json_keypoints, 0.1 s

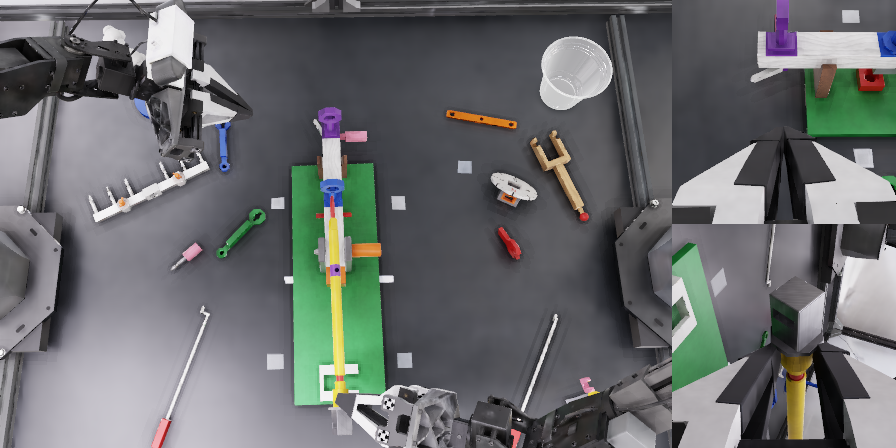R -150 -16 114, 23 90 -37, -2 38 92, 17. L 192 118 124, 2 -82 -58, -100 -3 1, 0. Camera -156 -7 800, 29 1 -96, -1 -100 -1
{"right": {"points": [-178.2, -123.6, 157.9, -149.8, -22.8, 96.5, -150.4, -8.5, 131.0]}, "left": {"points": [190.0, 216.0, 193.2, 182.0, 117.7, 124.1, 202.0, 118.3, 123.8]}}

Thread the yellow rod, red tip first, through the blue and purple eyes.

{"right": {"points": [-173.9, -123.7, 157.4, -145.7, -19.4, 104.2, -146.0, -11.8, 122.7]}, "left": {"points": [190.0, 216.1, 193.1, 182.0, 117.7, 124.1, 202.0, 118.3, 123.9]}}
